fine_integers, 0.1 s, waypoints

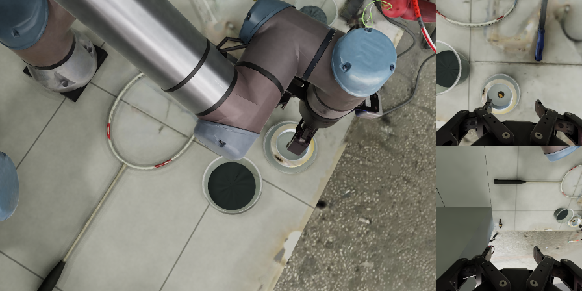R 374 -266 418, 46 1 -89, 1 100 2, 88. L 543 319 68, 1 0 -100, 0 100 0, 88. Camera 484 62 776, -10 18 -98, 87 50 0
37373,-26628,41756,166,26645,231,8760,54325,31863,6832,-23,31337,58,8760

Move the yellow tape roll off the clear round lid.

37374,-26629,41756,166,26645,231,8760,54354,32097,6045,-9,31334,55,8760
